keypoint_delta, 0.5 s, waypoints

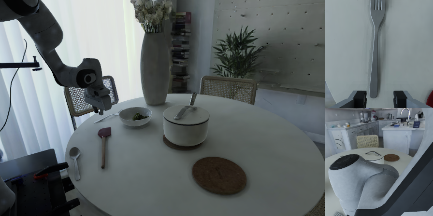R -350 425 976, 0 100 0, 77 0 -64, 31. Camera 484, 0 38 92, 100 1 0

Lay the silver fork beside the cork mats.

R494553509497501503500501492
